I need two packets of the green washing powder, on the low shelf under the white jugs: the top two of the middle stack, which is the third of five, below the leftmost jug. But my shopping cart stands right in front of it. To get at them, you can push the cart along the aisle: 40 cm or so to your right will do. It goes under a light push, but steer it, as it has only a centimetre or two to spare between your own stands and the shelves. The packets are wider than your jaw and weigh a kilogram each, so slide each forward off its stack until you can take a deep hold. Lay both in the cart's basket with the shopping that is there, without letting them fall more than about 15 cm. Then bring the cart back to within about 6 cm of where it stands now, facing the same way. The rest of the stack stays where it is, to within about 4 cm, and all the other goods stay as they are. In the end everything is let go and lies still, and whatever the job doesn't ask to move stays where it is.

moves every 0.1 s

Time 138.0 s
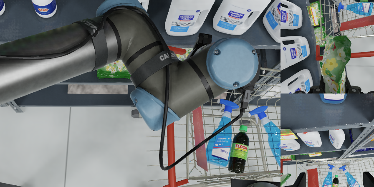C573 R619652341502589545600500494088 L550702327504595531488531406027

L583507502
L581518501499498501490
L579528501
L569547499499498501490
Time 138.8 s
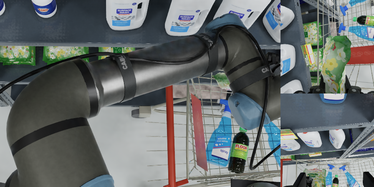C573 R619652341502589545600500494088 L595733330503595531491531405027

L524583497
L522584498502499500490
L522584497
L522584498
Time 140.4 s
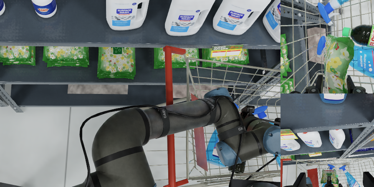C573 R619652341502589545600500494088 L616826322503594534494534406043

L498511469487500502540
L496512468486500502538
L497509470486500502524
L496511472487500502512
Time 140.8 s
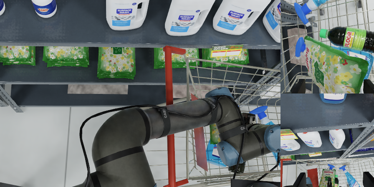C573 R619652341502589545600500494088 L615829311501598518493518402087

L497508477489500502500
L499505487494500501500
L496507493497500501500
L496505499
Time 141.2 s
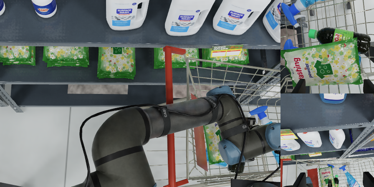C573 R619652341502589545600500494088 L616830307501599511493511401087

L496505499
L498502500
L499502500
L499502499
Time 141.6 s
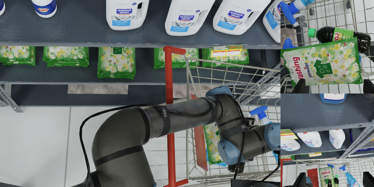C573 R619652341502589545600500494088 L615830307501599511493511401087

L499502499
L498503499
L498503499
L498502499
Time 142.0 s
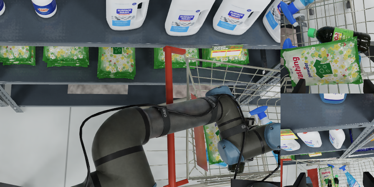C573 R619652341502589545600500494088 L615831306501599510493510401087

hold
hold
L502498501
L502498501
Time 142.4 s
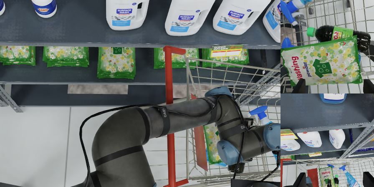C573 R619652341502589545600500494088 L615831306501599510493510401087

L501498500
hold
hold
L502498501
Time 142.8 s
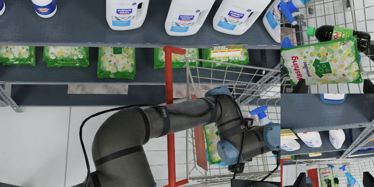C573 R619652341502589545600500494088 L615831306500599510493510401087

L502498501
hold
L499502499
L499502500
L498493501
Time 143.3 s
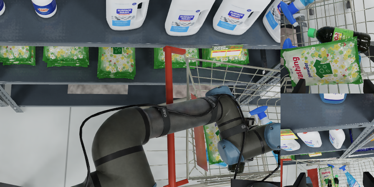C573 R619652341502589545600500494088 L615830306501599510493510401087

L497484502501499501500
L495460505
L494441509502499499500
L490425511502500499500
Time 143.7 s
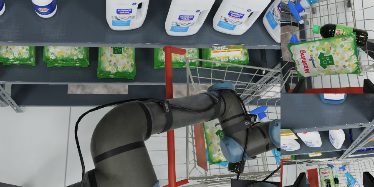C573 R619652341502589545600500494088 L612817308500599511494511401087

L488419515503501499500
L485416516503502500500
L483414518502503499500
L482413518502503499500
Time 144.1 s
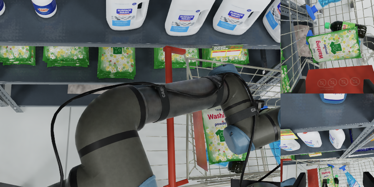C573 R619652341502589545600500494088 L607787313501599514492514401087

L480414518502504499500
L472418518502504500500
L464421519503504500500
L447435518503503499500
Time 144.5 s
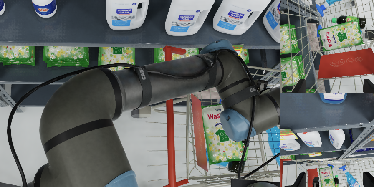C573 R619652341502589545600500494088 L595759319502599517487517402087

L435446516503503499500
L422468514503502499500
L418478513503502499500
L414489512503502499500
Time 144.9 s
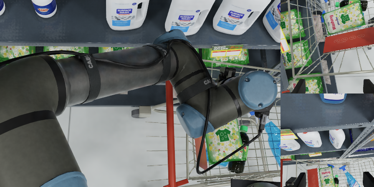C573 R619652341502589545600500494088 L568747322503598520484520403087

L414490511503502499500
L414492511503502499500
L414492511503501499500
L414494512504502499500
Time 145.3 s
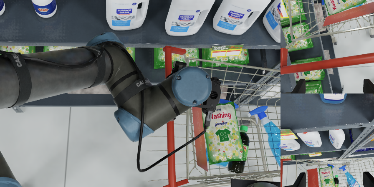C573 R619652341502589545600500494088 L536745325504597523482524404087

L415496511504502499500
L423511514507502498460
L430525517510502497460
L451542518513503497460
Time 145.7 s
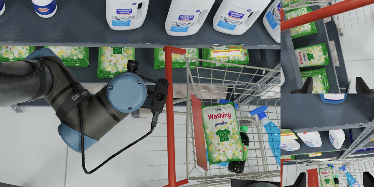C573 R619652341502589545600500494088 L509750329508594533480533408061

L466548517513503497460
L486554515513502497473
L491555514513502496481
L497555513513502496500
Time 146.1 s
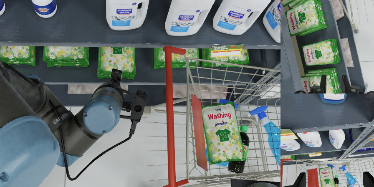C573 R619652341502589545600500494088 L502769334512587548479549415026

L497554512513502497500
L498553513513501497500
L499552514513501497500
L500553516512501496500
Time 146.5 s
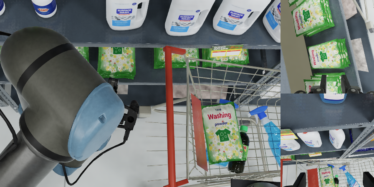C573 R619652341502589545600500494088 L502787339517577561480563425026

L500555518513501497500
L500559521513500496500
L499561524514500496500
L500563528515499496500
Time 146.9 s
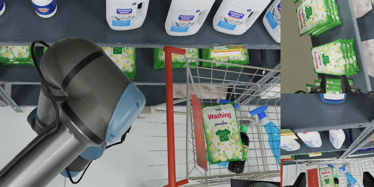C573 R619652341502589545600500494088 L502808347520565573483576437026

L499564530515499496500
L500562531515498496500
L499560530514498496500
L500545523511499497500
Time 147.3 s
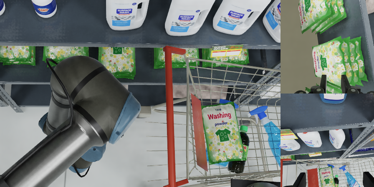C573 R619652341502589545600500494088 L502830358521549584488587452026

L499533516507499498500
L499515507503500499500
L500507503
hold
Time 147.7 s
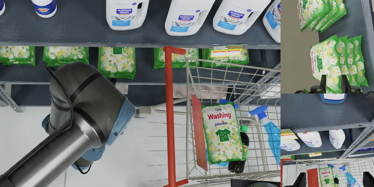C573 R619652341502589545600500494088 L502836361522545586489589456026

hold
hold
L500503501503500500500
L500505503505499499500
L502510507512499497500
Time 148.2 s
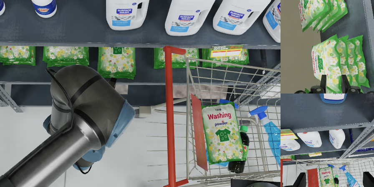C573 R619652341502589545600500494088 L502837362521541589490591460026

L502514510517498495500
L503518512521498494500
L502519512521498494500
L504517515519499495500
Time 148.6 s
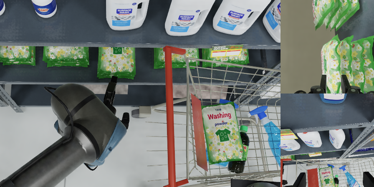C573 R619652341502589545600500494088 L503843366521517596497599484026

L504514518516499496500
L504509521509499498500
L504505522504499499500
L504502519
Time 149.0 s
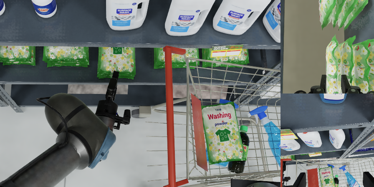C573 R619652341502589545600500494088 L504846373521505598499600495026

L504501515
L502501507500500500475
L500501503500500500475
L499501500500500500476
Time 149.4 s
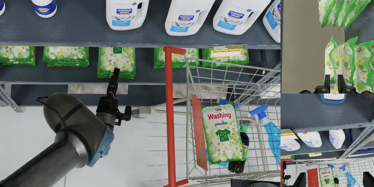C573 R619652341502589545600500494088 L505846376520505598499600495014

L500500501500500500485
L500498501500500500487
L500497501500500500488
L499496497500500500488
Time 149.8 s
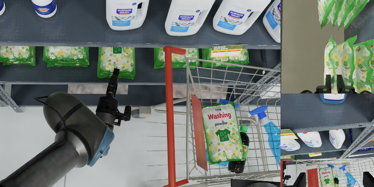C573 R619652341502589545600500494088 L505846376520506598499600495012

L499496494
L497497485500502500490
L496497479501503500490
L494497471500504500490
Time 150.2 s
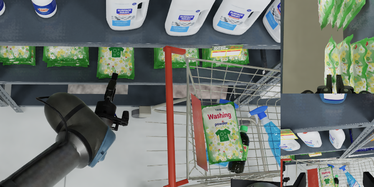C573 R619652341502589545600500494088 L503846370523506597498600495008

L494496469501504499490
L493498469500504499494
L495497472501504499500
L495500479
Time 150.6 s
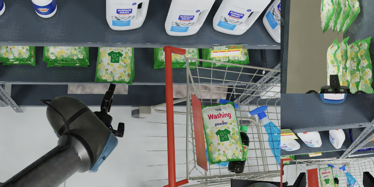C573 R619652341502589545600500494088 L501845360527505596499600495000

L497500485
L498504494
L499507497
L500500500
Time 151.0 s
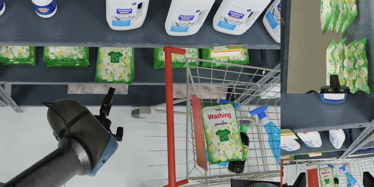C573 R619652341502589545600500494088 L501846357528505596499600495000

L500500500
hold
hold
hold
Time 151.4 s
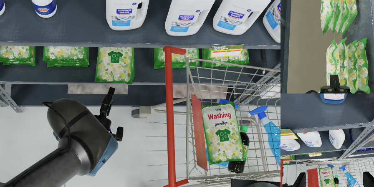C573 R619652341502589545600500494088 L501845357528505596499600495000

hold
L500501503500500500540
L500501506500500500540
L501502511500500500540
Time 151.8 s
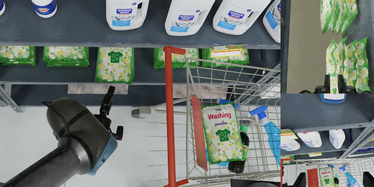C573 R619652341502589545600500494088 L501846358528505596499600495021

L502502514500499500531
L502502518500499500518
L502502518500499500505
L501502518
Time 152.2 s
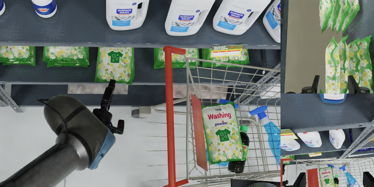C573 R619652341502589545600500494088 L502846364527505596499600495046

L502502517
L501501514499499500500
L501501511
L501500506500499500460
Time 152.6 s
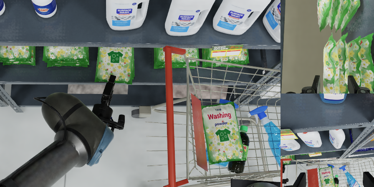C573 R619652341502589545600500494088 L502847369526506596499600494045

L502498504501500500460
L501499501500500500460
L500500500500500500472
L500498500500500500478
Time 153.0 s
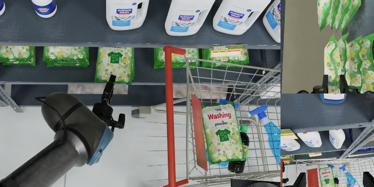C573 R619652341502589545600500494088 L502847369526506596498600495020

L501497501500500500480
L499497497500500500480
L500498496500501500480
L499498490
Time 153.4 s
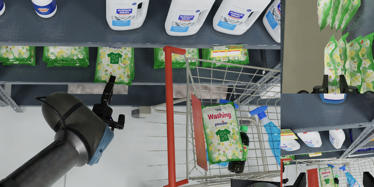C573 R619652341502589545600500494088 L501847368526506596498600494020

L498498485
L497497482501501499490
L497497482
L498498487
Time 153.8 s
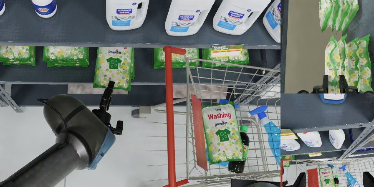C573 R619652341502589545600500494088 L501846362527505596498600495020

L498500489500501500490
L498502495
L499504497
L500503500500500500531
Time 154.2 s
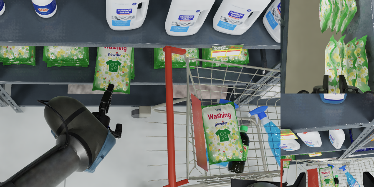C573 R619652341502589545600500494088 L500847360528505596499600495019

L500503500500500500531
L500501500499500500531
L500501500500500500520
L500501500499500500507
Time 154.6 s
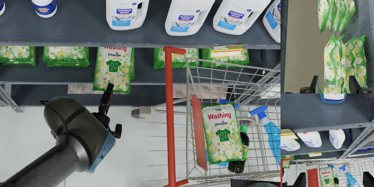C573 R619652341502589545600500494088 L500847360528505596499600495050

hold
hold
hold
hold
L501499504501498500500
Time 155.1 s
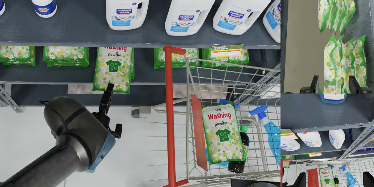C573 R619652341502589545600500494088 L500847360528506596499600495049

L501499508501497500500
L502498516501493500500
L502500520501491500500
L502499520501491500500
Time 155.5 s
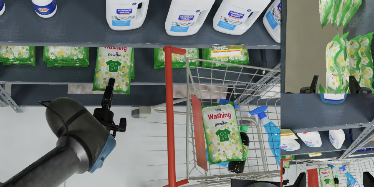C573 R619652341502589545600500494088 L501846366520504598499600496049

L501499515501494500500
L499501505500497500460
L500501502500499500460
L499502498500500500460
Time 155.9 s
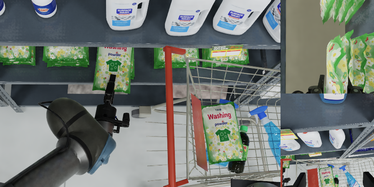C573 R619652341502589545600500494088 L501846369516503599499600497028

L499502499500500500469
L499501499500500500476
L498500499500500500476
L499496498497500501476
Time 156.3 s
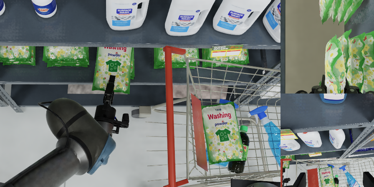C573 R619652341502589545600500494088 L501846369516504599499600496023

L500491499495500501490
L501483499489500502490
L501478499486500503490
L501471498482500503490
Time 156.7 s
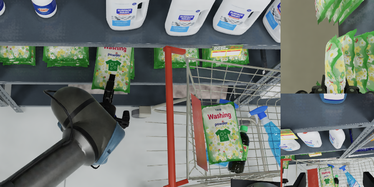C573 R619652341502589545600500494088 L501841368516518597496598482023

L500468497481500503490
L498464494479500504490
L497461492478500504490
L492458486476500505490
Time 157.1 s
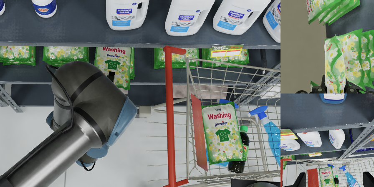C573 R619652341502589545600500494088 L500829365514545588492590456023

L489456482475500504490
L487452478476501505490
L488451476477501504490
L493449472479501504490
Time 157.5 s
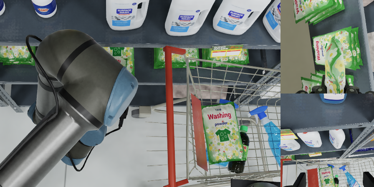C573 R619652341502589545600500494088 L495813356512570570487571431022

L498449469480500504490
L505447465483500504490
L508446464484500503490
L511447463485500503490
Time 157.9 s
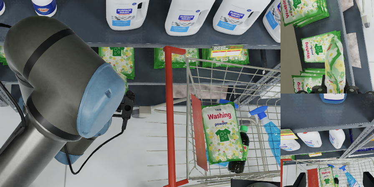C573 R619652341502589545600500494088 L497795343509585553485553417022

L510448464486500502490
L510455468488500502490
L507462474490500502490
L506474483493500502490
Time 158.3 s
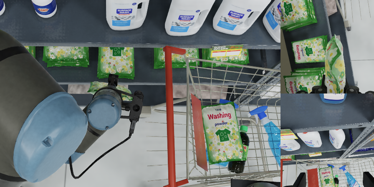C573 R619652341502589545600500494088 L500780332507592539484540410022

L504482488496500501490
L502492495
L501496498
hold
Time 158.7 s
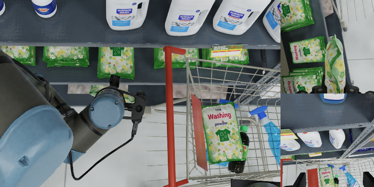C573 R619652341502589545600500494088 L501777330506593537483537409022

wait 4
L501491500
L502483499
L503461497
L504446496499499500490
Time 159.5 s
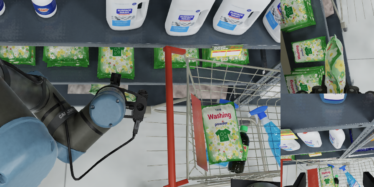C573 R619652341502589545600500494088 L502768330506593537484537409022

L506427495
L507421494498499500490
L508416493
L508416494498499500490
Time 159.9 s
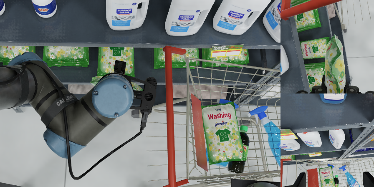C573 R619652341502589545600500494088 L504740327506594535485535408022

L514418494
L520419495498499501490
L538429495
L551437497498499501490
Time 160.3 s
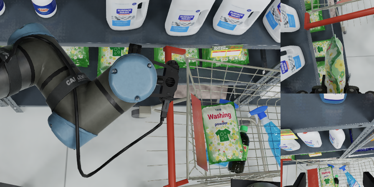C573 R619652341502589545600500494088 L513712326505594533485533407022

L569458498498499500490
L575473500498498500490
L582490500
L583496501499498501490
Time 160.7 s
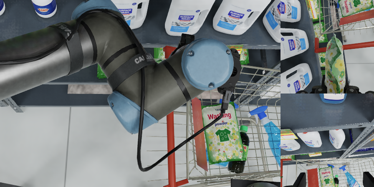C573 R619652341502589545600500494088 L541702327505595531487532406022

L583503501
L583504502499498501490
L581514501
L580522501499498500490
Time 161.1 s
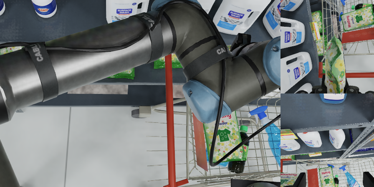C573 R619652341502589545600500494088 L571704329504595530489531405022

L571541500500498500490
L564552500500497500490
L548568499
L541572499501497500490
